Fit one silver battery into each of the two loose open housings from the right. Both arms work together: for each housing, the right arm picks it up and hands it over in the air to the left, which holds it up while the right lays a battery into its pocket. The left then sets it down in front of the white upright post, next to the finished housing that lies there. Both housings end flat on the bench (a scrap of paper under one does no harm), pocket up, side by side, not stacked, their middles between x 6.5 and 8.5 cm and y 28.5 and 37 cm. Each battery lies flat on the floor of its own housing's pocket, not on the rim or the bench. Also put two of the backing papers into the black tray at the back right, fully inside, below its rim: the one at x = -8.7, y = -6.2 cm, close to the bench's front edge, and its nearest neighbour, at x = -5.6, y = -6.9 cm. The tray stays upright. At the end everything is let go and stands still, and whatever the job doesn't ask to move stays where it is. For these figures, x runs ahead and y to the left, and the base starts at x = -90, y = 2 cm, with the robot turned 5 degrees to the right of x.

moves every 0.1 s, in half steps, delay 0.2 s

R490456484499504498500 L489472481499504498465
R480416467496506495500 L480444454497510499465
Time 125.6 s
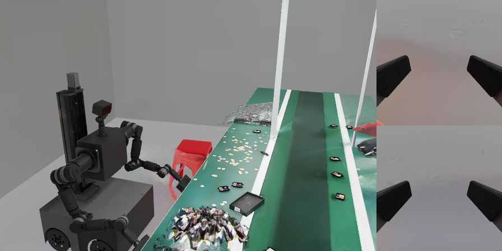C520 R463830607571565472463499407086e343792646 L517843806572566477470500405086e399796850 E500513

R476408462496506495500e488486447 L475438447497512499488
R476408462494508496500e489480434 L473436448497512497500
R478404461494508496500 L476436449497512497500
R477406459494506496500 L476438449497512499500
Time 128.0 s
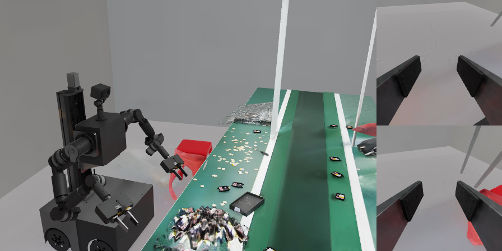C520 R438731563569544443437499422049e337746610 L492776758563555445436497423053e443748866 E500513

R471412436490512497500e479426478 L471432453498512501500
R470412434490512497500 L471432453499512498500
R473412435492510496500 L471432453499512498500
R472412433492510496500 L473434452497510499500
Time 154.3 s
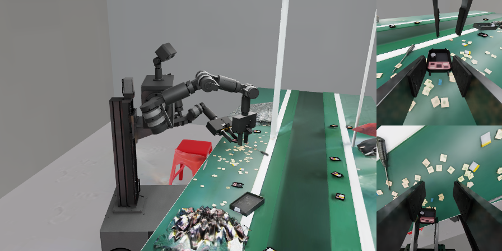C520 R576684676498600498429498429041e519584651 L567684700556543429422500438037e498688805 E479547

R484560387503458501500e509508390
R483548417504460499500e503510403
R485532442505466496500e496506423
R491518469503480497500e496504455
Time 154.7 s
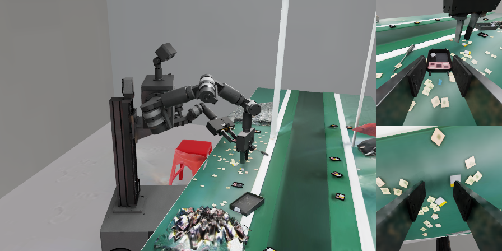C520 R574695653498600498452497412041e522584631 L567684700556543429422500438037e498688805 E479547

R496506489502494499500e498502484
hold
hold
hold
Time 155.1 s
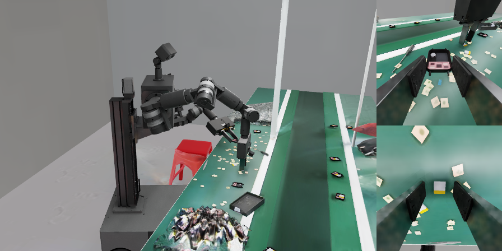C520 R572700645500600500468500405041e521585620 L567684700556543429422500438037e498688805 E479547

hold
R504502499500502500485
R506504498500502500485
R504504499500502500495
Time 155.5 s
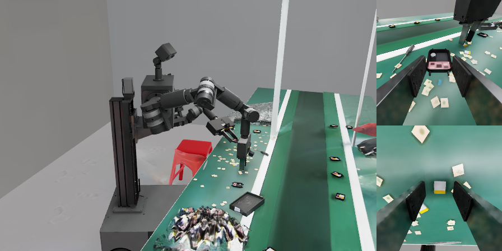C520 R572700646500600501468500405036e521585620 L567684700556543429422500438037e498688805 E479547

R503504497
R503504497
R504504499
R502506499
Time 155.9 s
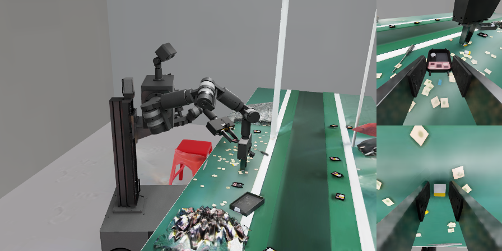C520 R573701645500600501467500406027e522586621 L567684700556543429422500438037e498688805 E479547

R500506500
R500506500
R500504500
R500504500
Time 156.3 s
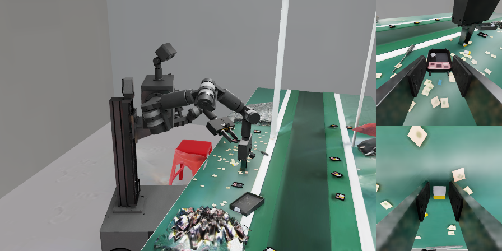C520 R573702645500600501467500406027e523587621 L567684700556543429422500438037e498688805 E479547

hold
R500502500
R500504500
hold
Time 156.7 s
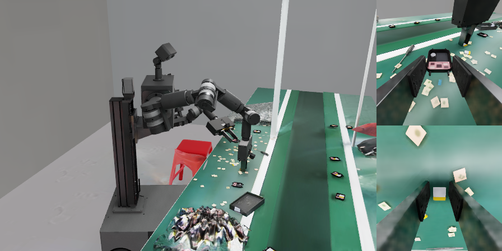C520 R573703645500600501466501406027e523587621 L567684700556543429422500438037e498688805 E479547

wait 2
R500498500
R500496500
R498496501
hold
R500498500500500500481
R500498500500500500481
R500498500500500500494
R500500500500500500494
R500500500500500500494
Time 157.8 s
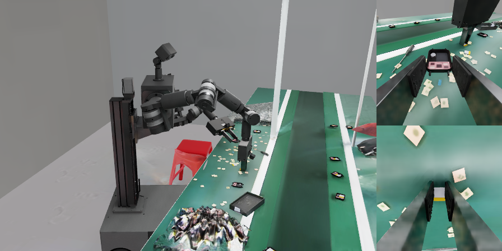C520 R573703645500600500466500406015e523587621 L567684700556543429422500438037e498688805 E479547

R500478500
R500454500
R505436526500516500490
R508424552500532500490
R509438559500526500490
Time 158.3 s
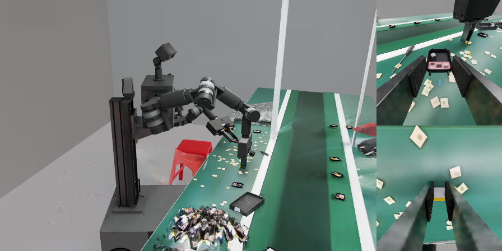C520 R573698645499600500464500407015e521585622 L567684700556543429422500438037e498688805 E479547

R507458555500518500490
R507464555500518500490
R507464555500518500490
R505478530500508500490
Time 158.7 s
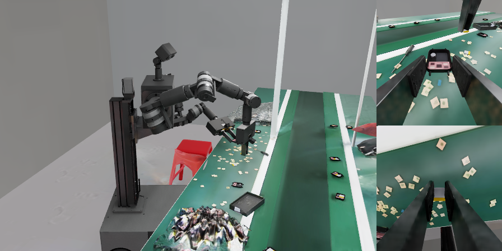C520 R575685657499600500447500415015e519580630 L567684700556543429422500438037e498688805 E479547

R500494506
hold
hold
hold
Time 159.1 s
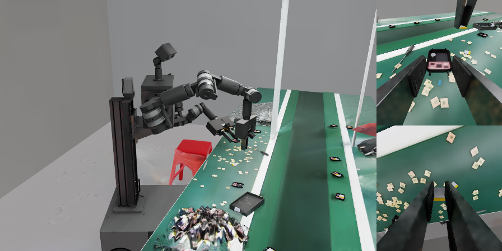C520 R576682663499600501442500419014e519580636 L567684700556543429422500438037e498688805 E479547

R498500518500506500490e500498517
R492500560498518501490e497502556
R486498607498530501490e492506595
R477498636500534500490e484512614
R474500627500528500490e478514602
R480500586499516498490e482510566
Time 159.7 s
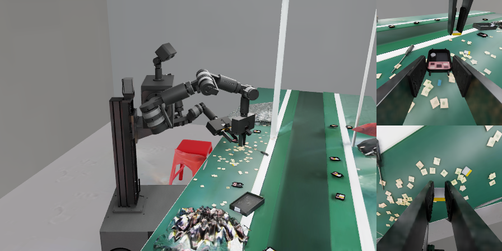C520 R573682679498600500429499430014e518581647 L567684700556543429422500438037e498688805 E479547

R490502536e491502527
R498500505
hold
hold
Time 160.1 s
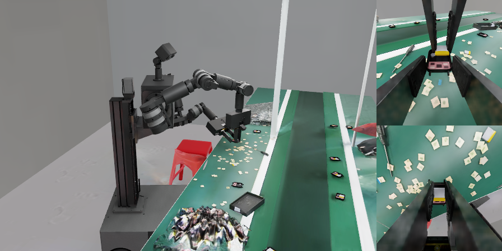C520 R570682694499600500422499438015e516583661 L567684700556543429422500438037e498688805 E479547

hold
R499504504
R496506508
R498506505
R501506502
R498504501501500502514
R498500501500500500508e505500490
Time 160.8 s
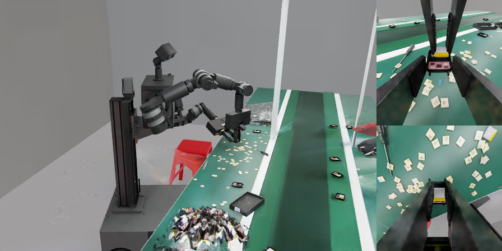C520 R570682695500600500422500438015e516583661 L567684700556543429422500438037e498688805 E479547

hold
hold
hold
hold
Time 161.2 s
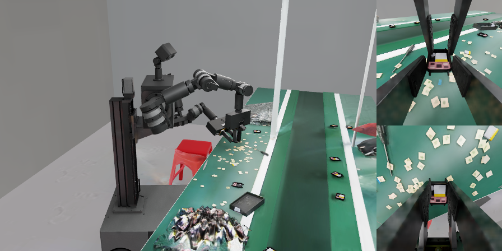C520 R570682695500600500422500438023e516583660 L567684700556543429422500438037e498688805 E479547

hold
R503484497
R506470494
R518462479500500500525
R528458464500500500525
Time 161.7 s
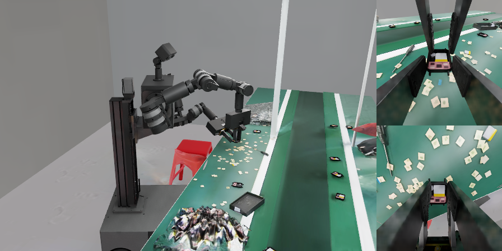C520 R570681695499600500421499438023e516583660 L567684700556543429422500438037e498688805 E479547

R517474477500500500507
R502494495
hold
hold
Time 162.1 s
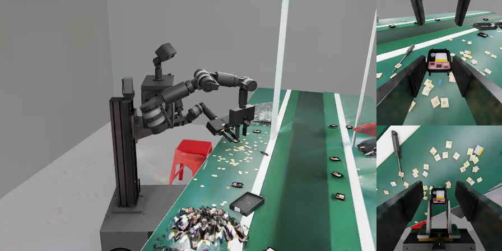C520 R575674690500600501422500438047e517583657 L567684700556543429422500438037e498688805 E479547

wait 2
L510498511498498501490e495504504
L540498545494490502490e484512510
L572504593492478503490e468524518
L594516640492468503490e454532525
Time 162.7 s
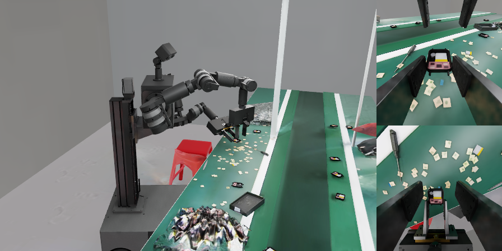C520 R574675690499600500422500438048e517583657 L568684701557543430422500437037e497688805 E479547

L601530685494460502490e443534529
L591546716498456501490e434534530
L569554724503458501490e433528526
L546556713507460502490e440522522
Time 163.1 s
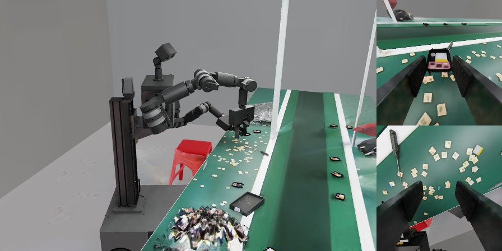C520 R574675690499600500422500438048e517583657 L589687736573539444441495419037e487695810 E479547

L522546673509468501490e453514517
L507528606507482502490e471508508
L502510540503494501490e491502503
L500500506
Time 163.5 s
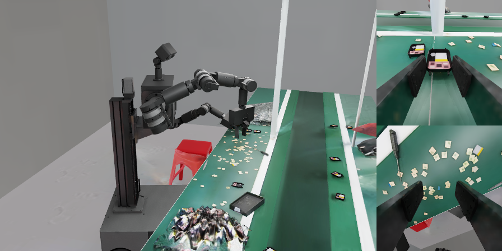C520 R574675690499600500422500438048e517583657 L598698777585542467464499407037e476699815 E479547

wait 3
L502502499
L506504498
L506504498e513500536
L506502498e517500547
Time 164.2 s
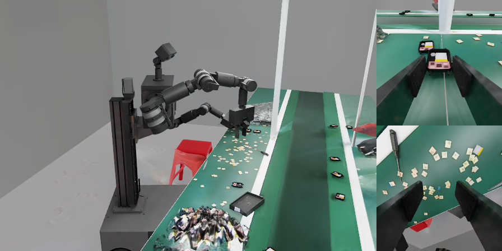C520 R574675690499600500422500438048e517583657 L598699779585543469466500406037e475700816 E479547

L504502501
L503504501
L502506499e508498527
L502506499e510498535
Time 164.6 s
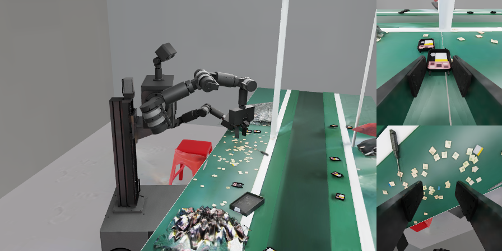C520 R574675690499600500422500438048e517583657 L599700780585543469466501406037e477700821 E479547

L500504500
L500504500
L500504500
L500500500
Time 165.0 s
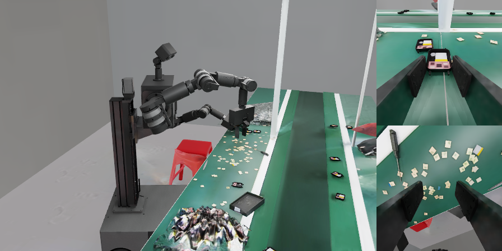C520 R574675690499600500422500438048e517583657 L599701779585542469465500406037e478700825 E479547

hold
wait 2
R505500490e504498492
R512504462500496500500e506496476
R521508424498492501500e511492454
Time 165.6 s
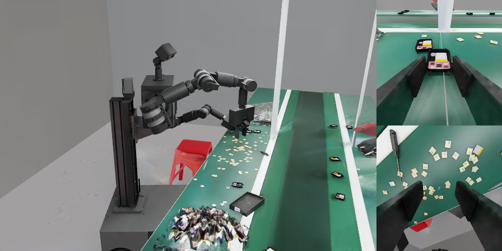C520 R574675690499600500422500438048e517582656 L599701779585542469465500406037e478700825 E479547

R524514391496488499500e512492434
R522520362496484499500e510490416
R514524346498478501500e505492402
R503530339499476503500e499496392
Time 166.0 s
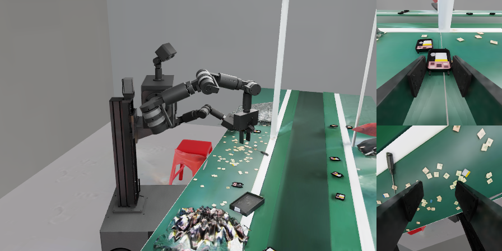C520 R578677671499600498427498431048e519581645 L599701779585542469465500406037e478700825 E479547

R488536336499474503500e493500386
R476540345501470502500e484502385
R464544354501470504500e476508385
R457542371503470501500e468512393
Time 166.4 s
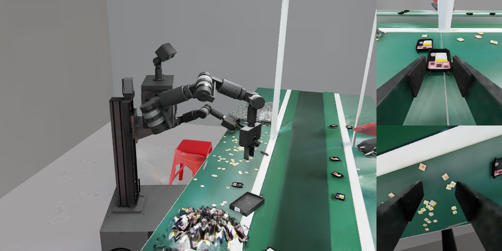C520 R577685637498600497444496417048e518581623 L599701779585542469465500406037e478700825 E479547

R453540394504470501500e463512403
R455536416504472501500e463514420
R461530433504476499500e466512436
R468522454504484499500e472510453
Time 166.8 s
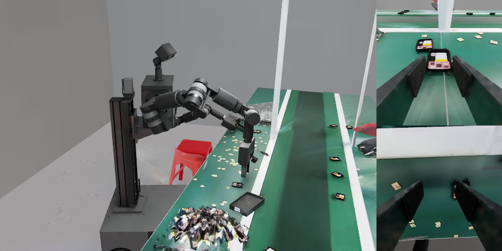C520 R568694611498600499466498406048e512583601 L599701779585542469465500406037e478700825 E479547

R482512475502490499500e483506472
R495502491e495502491
hold
hold
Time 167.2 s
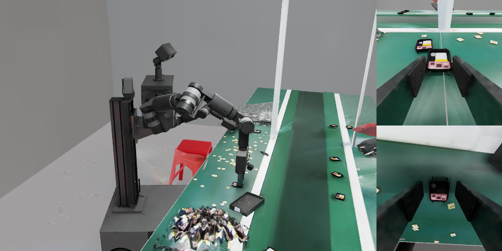C520 R563698603499600500476500403048e507585592 L599701779585542469465500406037e478700825 E479547

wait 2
R503508501500504500500
R504516501500508500500
R504516499500508500500
R504514499 Le508498521
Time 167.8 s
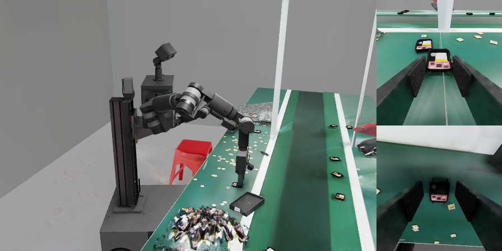C520 R563698603500600500476500403048e507585592 L599701778585542468465500406037e478700825 E479547

R502512499 Le509496524
R500512500
R500508500
R500504500
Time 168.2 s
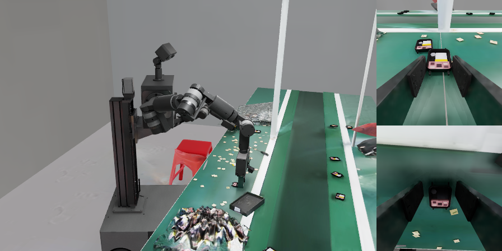C520 R564701603500600500472500404048e508587592 L599701778585542468465500406037e479699828 E479547

R500502500500502500478 L500500500500500500514
R500500500500502500478 L500502500500500500505
R500500500500500500490
R500500500500500500490
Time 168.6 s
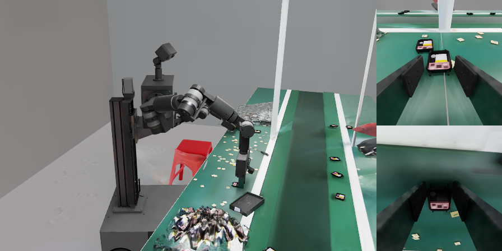C520 R564702603500600500472500404037e509587592 L599701779585542469466500406045e479699828 E479547

R500500500500500500490
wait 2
R500486500 L498484501
R500472500 L494470502
R502460518500516500490 L485460505e512494517
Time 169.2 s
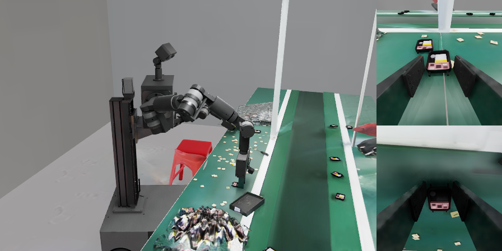C520 R564702603500600500472500404037e509587592 L599701779585542469465500406043e479699828 E479547

R503450537500532500490 L476452509e511496519
R505450556500534500490 L470450511500500500510
R506452570500534500490 L465456515500500500510
R504472541500518500490 L481474511e644326737
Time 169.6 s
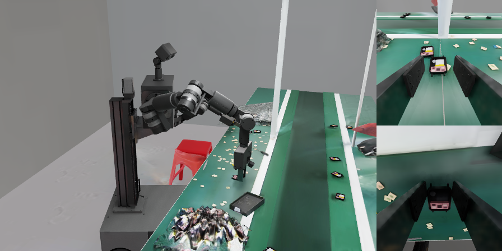C520 R565694608500600500456500410037e507583596 L595692780585542468465499406046e484696835 E479547

R502492510 L489502534507498502500e589366655
L500508534506496500500e530436564
L502500510
hold
